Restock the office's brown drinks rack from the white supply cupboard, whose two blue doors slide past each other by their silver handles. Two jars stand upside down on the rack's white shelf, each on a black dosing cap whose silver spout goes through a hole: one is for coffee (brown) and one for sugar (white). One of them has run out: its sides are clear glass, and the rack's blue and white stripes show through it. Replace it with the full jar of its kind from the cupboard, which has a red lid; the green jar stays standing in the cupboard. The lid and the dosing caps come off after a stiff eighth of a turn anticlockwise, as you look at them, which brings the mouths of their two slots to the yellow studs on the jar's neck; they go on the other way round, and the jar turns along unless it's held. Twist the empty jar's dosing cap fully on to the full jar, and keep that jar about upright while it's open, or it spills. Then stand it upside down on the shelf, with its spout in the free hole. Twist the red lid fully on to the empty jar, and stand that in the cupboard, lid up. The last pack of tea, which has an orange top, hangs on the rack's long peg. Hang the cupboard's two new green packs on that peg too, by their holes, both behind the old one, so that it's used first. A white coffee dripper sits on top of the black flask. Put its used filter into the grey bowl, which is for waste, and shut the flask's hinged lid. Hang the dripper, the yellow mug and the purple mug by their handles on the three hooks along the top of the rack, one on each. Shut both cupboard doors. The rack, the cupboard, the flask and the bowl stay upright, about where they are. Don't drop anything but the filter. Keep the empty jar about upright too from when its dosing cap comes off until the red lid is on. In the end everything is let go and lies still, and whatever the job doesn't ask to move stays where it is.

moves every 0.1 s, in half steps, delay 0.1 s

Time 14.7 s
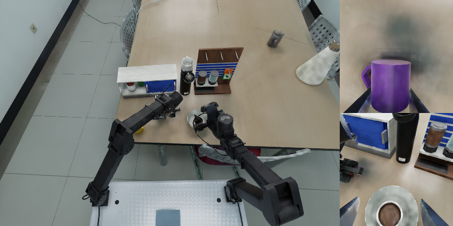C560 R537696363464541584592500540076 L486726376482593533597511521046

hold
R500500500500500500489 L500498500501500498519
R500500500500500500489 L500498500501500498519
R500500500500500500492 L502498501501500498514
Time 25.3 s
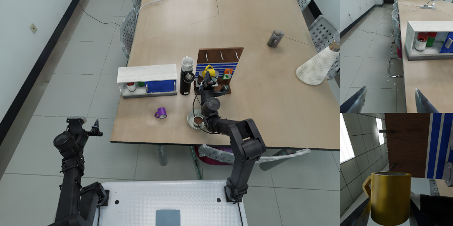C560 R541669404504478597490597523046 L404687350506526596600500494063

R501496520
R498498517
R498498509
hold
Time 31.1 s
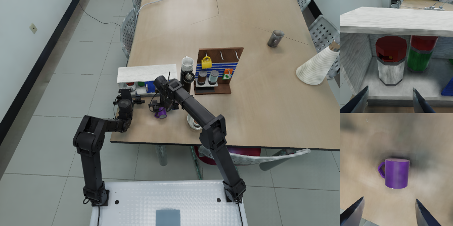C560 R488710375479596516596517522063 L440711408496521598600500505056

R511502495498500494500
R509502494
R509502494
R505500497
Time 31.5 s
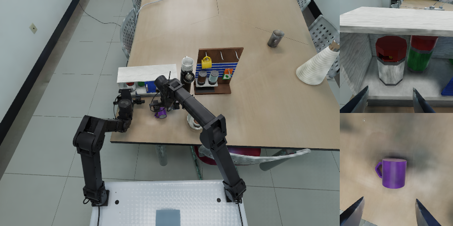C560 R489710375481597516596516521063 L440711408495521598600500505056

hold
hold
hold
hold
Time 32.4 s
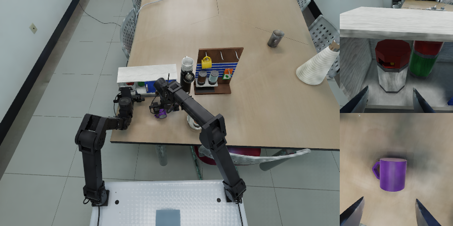C560 R488716374482597515596515523063 L439712414494520598600500506056

R487562512 L499514546
R488546511 L501510537
R492536508 L503510528
R495522505 L504508515
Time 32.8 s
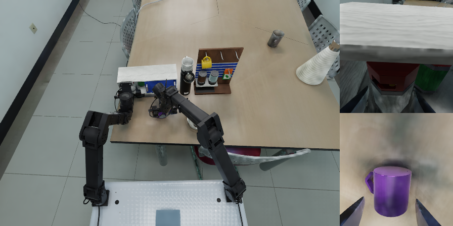C560 R486725376482597516596514523063 L439714421494520598600499506056

R497514503 L503506505
R499508502 L502502501
R501506502 L502502501
R500506500 L502502501
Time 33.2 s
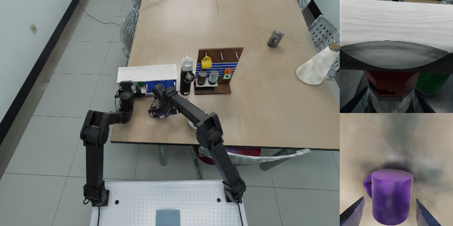C560 R486726376482597516596514523063 L439714422495521598600499506056

R500506500 L502502501
R500506500
hold
hold
hold
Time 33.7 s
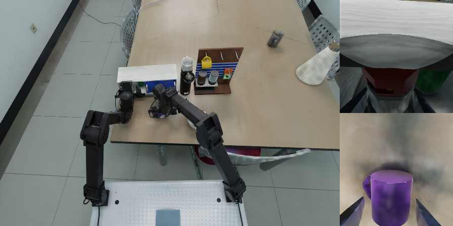C560 R486727376482597516596514522063 L439715422495521598600499505056

hold
R502504499
R502508499
R502506499
hold
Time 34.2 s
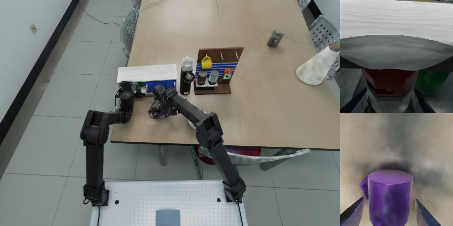C560 R486728376482597515596514522063 L439715422495521598600499505056

hold
R501496502
R501496502
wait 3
R500494500502500501471 L500500500500500500475
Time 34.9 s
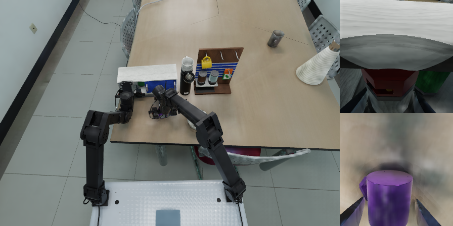C560 R486728376482597515596514522063 L439715422495521598600499505056

R500492500501500502471 L500500500500500500475
R500492500500500500481 L500500500502500499486
R502500499499500498489 L500500500500498500489
R502492499500500500489 L500492500500498500489
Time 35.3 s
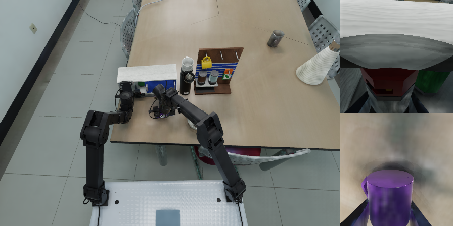C560 R486727376481597516596515522046 L439715422495521598600499505044

R501484498500500500489 L499488498500498500489
R503460497 L502488467
R503436497 L504486435
R511424495505502505490 L508484417
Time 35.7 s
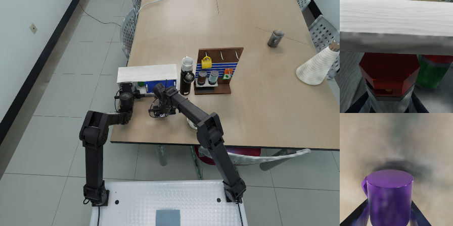C560 R486721376482597516596515522046 L439715416495522597600500506044

R521424493506506509490 L508480417
R545432497519522524490 L506480434
R566442501529536540490 L502478450506498498490
R576440515541544554490 L500478475506498498490
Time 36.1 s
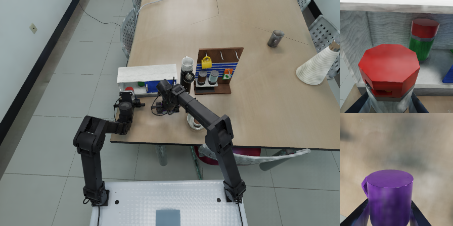C560 R495710372474593526596523513046 L440714402495523597600501505044

R571432527549546560490 L500480492505498497490
R570432530549546560490 L500484500505498497490
R568430532549546560490 L500486500
R572428537549546560490 L500486500
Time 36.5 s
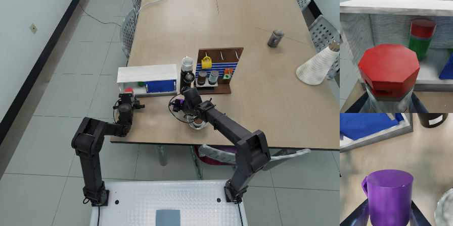C560 R512701376460569560585553495046 L440714401495523597600501505044

R575428541548546558490 L500486500
R579426544548546558490 L500488500
R583424543548546558490 L500492500
R586422546548546558490
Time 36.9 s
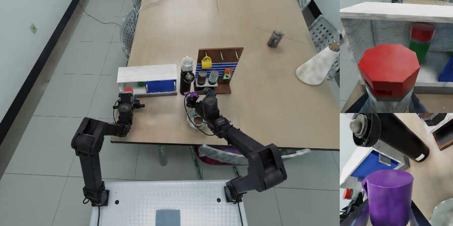C560 R526691382465537586560580491046 L440712401495521598600500506044

R589420547550546557490
R590422551550546557490
R590426551550546557490
R590426553550546557490
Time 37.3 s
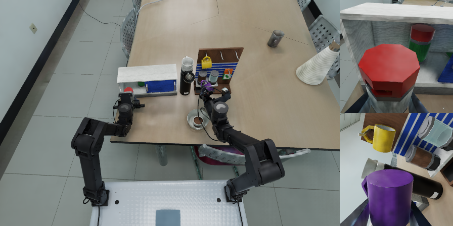C560 R543680392487502599529596502046 L440712401495521598600500506044

R593426555549546555490
R575434551541538545490
R558450547532528535490
R529472542520514520490
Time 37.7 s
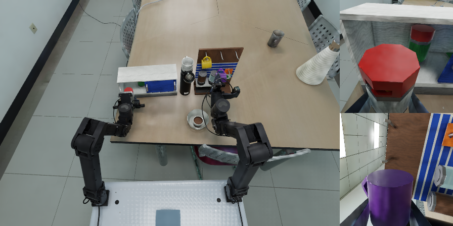C560 R558670403516479596504598521046 L440712401495521598600500506044

R510486539511504510490
R499492529
R498496523
R497500513
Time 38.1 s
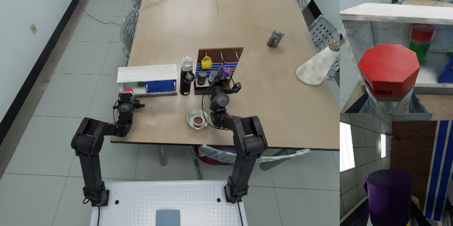C560 R559668409519476595501597525046 L440712401495521598600500506044

R495500505
R496498501
R497496503
R496496501
R494498502
R496498501
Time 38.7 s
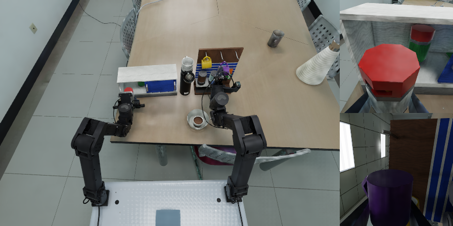C560 R559669410519476595501597524046 L440712401495521598600500506044

hold
R498496501
hold
hold
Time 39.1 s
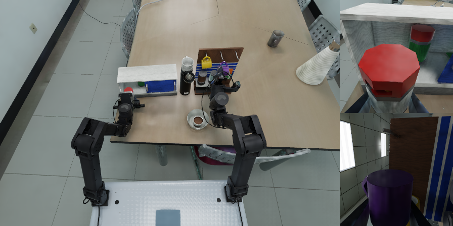C560 R558669410518475595501597525046 L440712401495521598600500506044

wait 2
R501500510
R501500520504498501490
R500500533506496500490
R500502539506496500490
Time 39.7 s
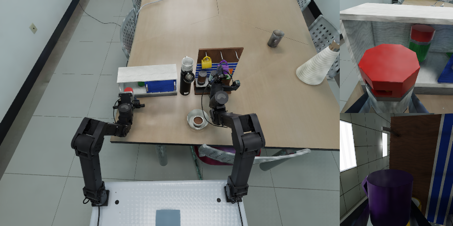C560 R558669413517473595500596527046 L440712401495521598600500506044

R498498540
R497498536
R498508532
R499520529
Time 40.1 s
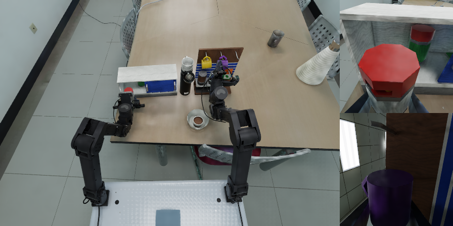C560 R558668420517471594499595530046 L440712401495521598600500506044

R500520523
R500514516
R500506508
R499504502
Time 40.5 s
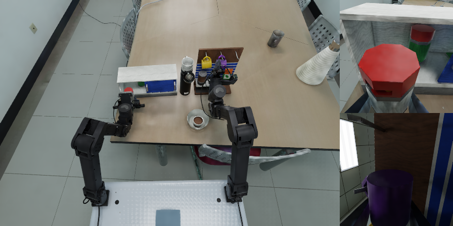C560 R558671424516471594500596529046 L440712401495521598600500506044

hold
hold
R501504502498500501519 L521496484500514500490
R501506502498500501519 L541492467501528502490
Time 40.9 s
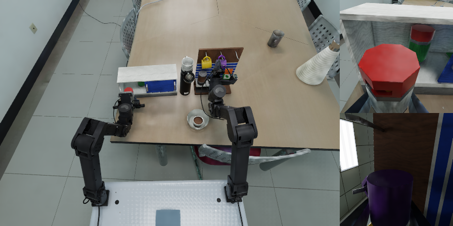C560 R558671424516471594499596529049 L441712400496521598600500505044

R500508500498500501514 L580484442501552502490
R500510500 L607478425501570502490
R497514482 L621476415501578502490
R495520464 L620478411503578503490
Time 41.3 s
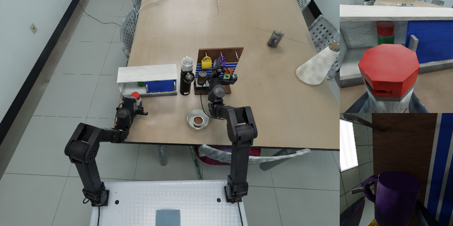C560 R558673423516472595499596528063 L457707388532521593595499468044

R489522435501498496500 L619484409501578504490
R482512414504496493500 L619486407499578504490
R463502412507484471500 L616486404499580504490
R447494423510472452500 L615486402499580504490
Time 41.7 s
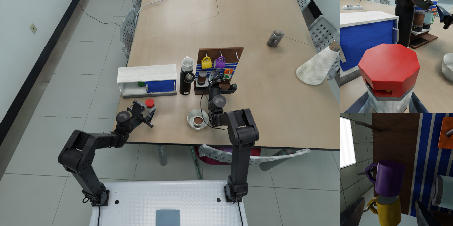C560 R555678410511472595504596528063 L478703371571520568569500428044

R436488428512462435500 L593490420499566504490
R432488429513458429500 L572492436499550504490
R432490431512458427500 L536500464499528502490
R430494429512458427500 L514504482499514502490
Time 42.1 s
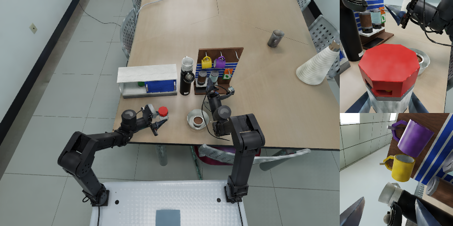C560 R543676396473469591533586539063 L492700359588521542543500410044

R430502429510458425500 L503504495
R431506431508458426500 L501504498
R431510431508458426500 L503502497
R434516430506460426500 L503504495
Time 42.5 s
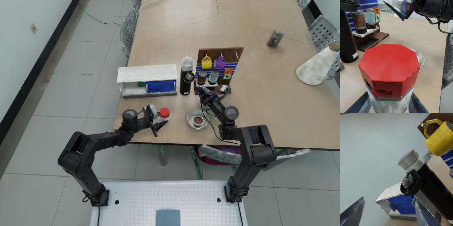C560 R531674383438483577553563557063 L492700359589521541541500409044

R436520430506460426500 L501504498
R434520430506458426500
R436520430506458426500
R438522427505458424500
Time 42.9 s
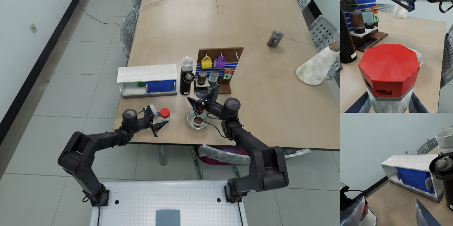C560 R519674371419511557557534575063 L493700359589521539540500409044

R441524424505458424500
R443526422505458424500
R448532435505464433500
R449538447503468441500
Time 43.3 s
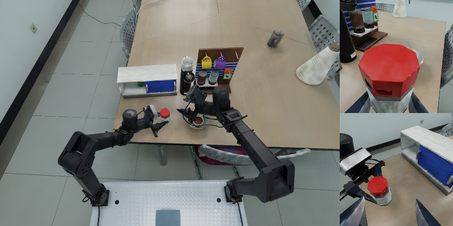C560 R507674358418544537543506590063 L493701359589522539540500408044

R462542475501484463500
R472538495499494482500
R487522505500500494500
R497510505
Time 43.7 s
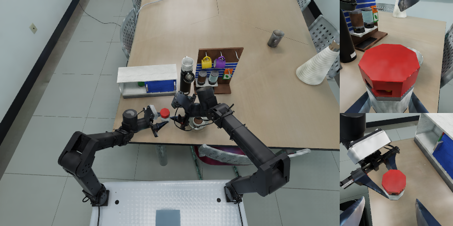C560 R501681355424557530537500593063 L493701359589522539540500408044

hold
hold
R500504500
R500504500
R499504498
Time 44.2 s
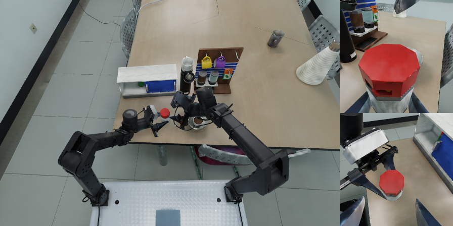C560 R500680356424557531537499593063 L493701359589522539540500408044

hold
hold
hold
hold
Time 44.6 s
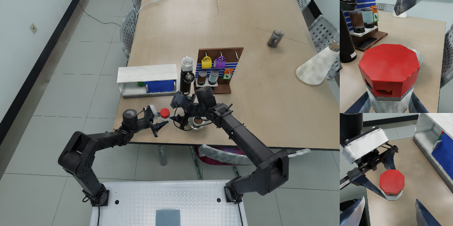C560 R500681355424557531537499593063 L493701359589522539540500408044

R492508502
R483516506
R468528512
R459534517500498500500
R459530519
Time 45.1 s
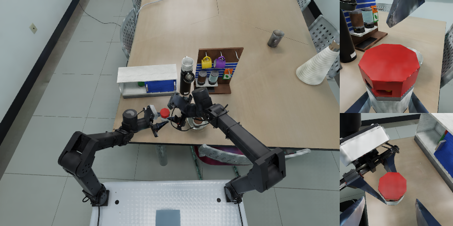C560 R495686357424558529535499594063 L493701359589522539540500408044

R463524518
R471512516
R477506514
R488500509
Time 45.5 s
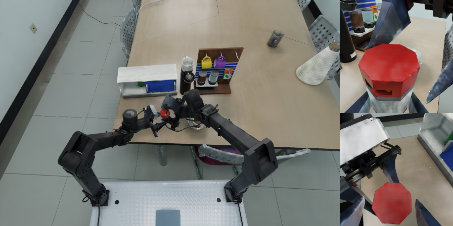C560 R490690359424558529535499594063 L493701359589522539540500408044

R495496505
R499494504
R499496504
R499496504
R499496504
R499496502
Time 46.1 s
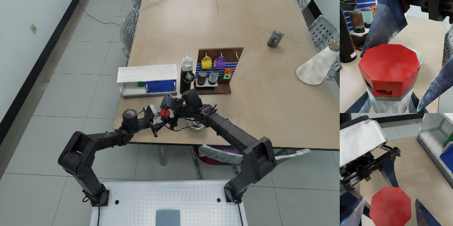C560 R489690359424558529535499594063 L493701359589522539540500408044

hold
hold
hold
hold
R500500500500500500469
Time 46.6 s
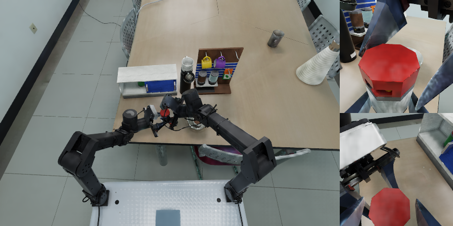C560 R489690359424557530535499594063 L493701359589522539540500408044

R500500500500500500469
R500500500500500500481
R500500500500500500490
R500500500500500500490
